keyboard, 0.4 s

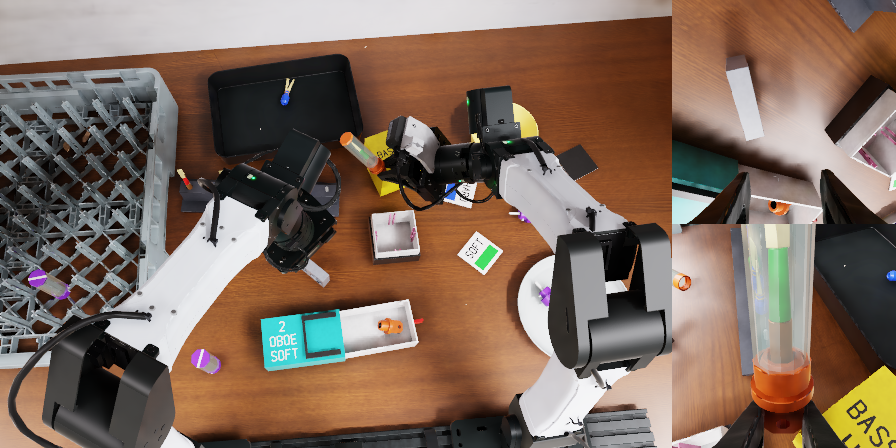R 71 788 395, -81 55 20, 22 -3 98, 19. L -46 788 271, 22 97 10, 71 -23 67, 34. Camera 915, -1 93 36, 100 1 0

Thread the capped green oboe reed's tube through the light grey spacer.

R> s1 x4 L> a1 f24 s8 k4 q3 j5 x1
